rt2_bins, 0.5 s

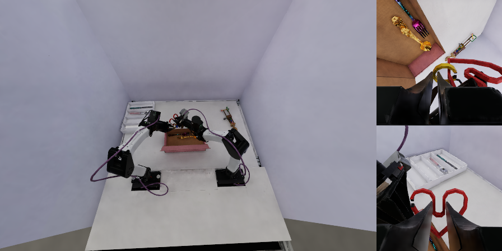R 361 89 227, 56 83 2, 83 -56 4, 20. L 318 111 178, 45 -46 -77, 78 -22 59, 6. Camera -167 16 957, 54 -3 -84, -3 -100 1

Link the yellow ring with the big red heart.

0 128 128 128 128 128 128 255 128 128 128 128 128 128 204
